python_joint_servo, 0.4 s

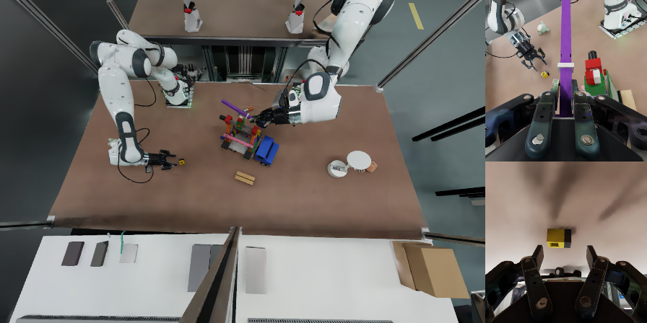R joints 10 38 -20 -107 54 107 29, 544 -443 49, -22 67 -71, -95 -32 -1, 62. L joints -42 0 15 -115 -70 116 127, 454 68 421, -17 -86 -49, -89 35 -30, 14. Camera 877 25 1053, -31 0 -95, -2 100 0
right.servo_j([0.173, 0.657, -0.343, -1.868, 0.948, 1.873, 0.510])
right.gripper.move(0.062)
left.servo_j([-0.740, 0.005, 0.270, -2.007, -1.215, 2.024, 2.214])
left.gripper.move(0.014)

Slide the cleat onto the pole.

right.servo_j([0.171, 0.697, -0.342, -1.825, 0.978, 1.865, 0.529])
left.gripper.move(0.000)
